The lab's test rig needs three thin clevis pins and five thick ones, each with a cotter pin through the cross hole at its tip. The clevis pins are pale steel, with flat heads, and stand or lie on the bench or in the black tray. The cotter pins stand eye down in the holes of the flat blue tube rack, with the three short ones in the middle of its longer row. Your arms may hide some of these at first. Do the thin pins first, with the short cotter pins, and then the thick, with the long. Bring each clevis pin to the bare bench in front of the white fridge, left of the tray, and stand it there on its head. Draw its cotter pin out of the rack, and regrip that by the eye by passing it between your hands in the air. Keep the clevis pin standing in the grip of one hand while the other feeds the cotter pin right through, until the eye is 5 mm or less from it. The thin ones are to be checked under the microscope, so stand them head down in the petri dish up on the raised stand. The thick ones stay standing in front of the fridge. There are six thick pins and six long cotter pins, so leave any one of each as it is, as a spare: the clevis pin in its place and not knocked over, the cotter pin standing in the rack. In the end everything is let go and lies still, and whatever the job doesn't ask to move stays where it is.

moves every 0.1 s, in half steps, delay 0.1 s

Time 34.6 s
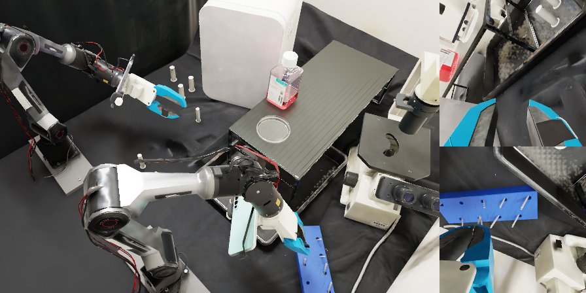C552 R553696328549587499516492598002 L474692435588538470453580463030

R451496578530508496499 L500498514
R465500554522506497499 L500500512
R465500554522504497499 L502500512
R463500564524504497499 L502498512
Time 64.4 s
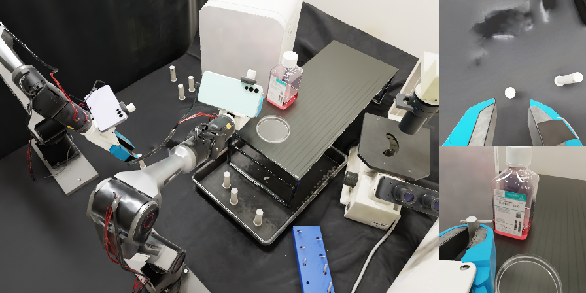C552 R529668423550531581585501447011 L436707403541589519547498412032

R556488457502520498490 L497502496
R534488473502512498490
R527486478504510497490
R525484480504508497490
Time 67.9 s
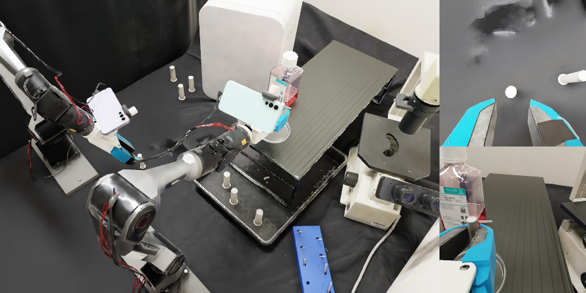C552 R545670413564528572574501433011 L436711403538590520548499412032

R496530499 L517526506
R495524497 L515520506
R495524497 L513518506
R495526497 L513520506
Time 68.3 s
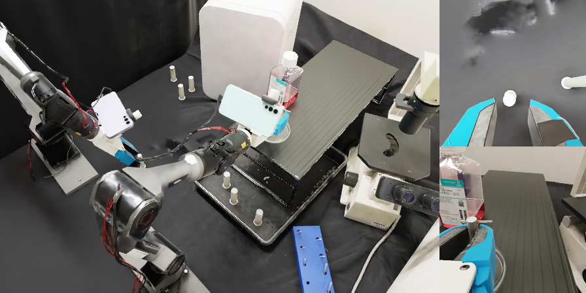C552 R545672413564528572574501433011 L438714404539590520547499412032

R495526497 L511520506
R493526497 L509514505
R494526499 L507508503
R495522497 L507504503
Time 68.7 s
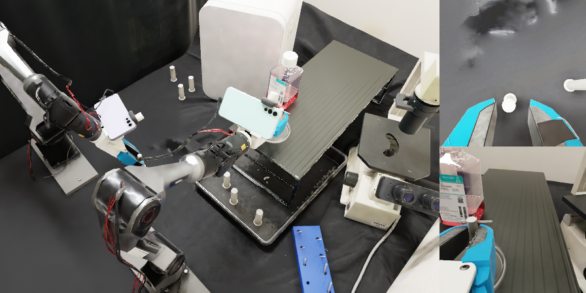C552 R545674413564528571574501433011 L438716404539590520547500412032

R495520497 L507504503
R495516497 L507504503
R495516497 L507504503
R495516497 L505504503
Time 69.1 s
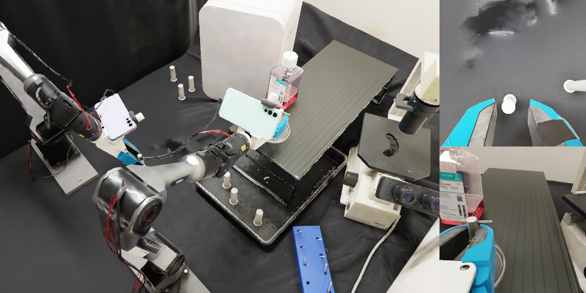C552 R545675413564528571574501433011 L439716404539590520547499411032

R495516497 L502504502
R495512497
R498508498
hold
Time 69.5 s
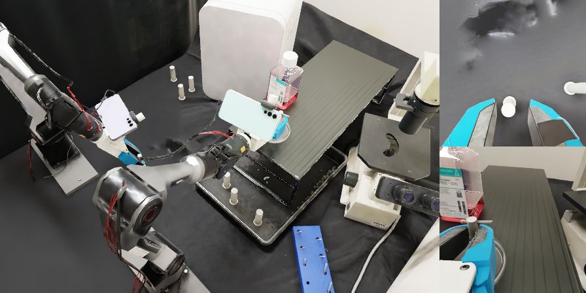C552 R545676412564529571574501433011 L439716404539590520547499412032

hold
hold
R498502498500500502514 L500500500500500500467
R498502498500502502513 L500500500500500500467
R500502500500502502509 L500500500500500500483
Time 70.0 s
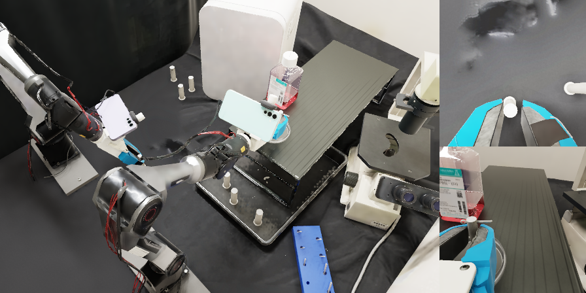C552 R544676413564529571574501433022 L439716404539590520547499412013

L498500500500500500488
L500498500500500500488
L500500500500500500488
R492496489498500498500
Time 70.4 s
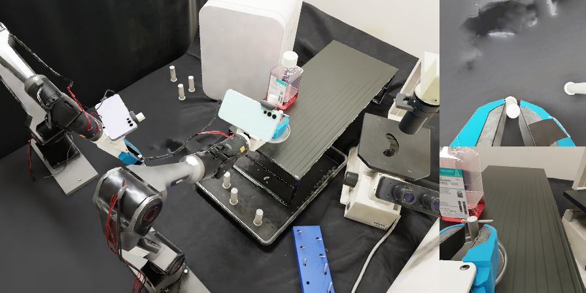C552 R544676413564529571574501433022 L439717404539590520547499412013

R483492478
R468480462 L505488505
R459470453 L510476511500498502490
R464474449485496496500 L522468523499496506490
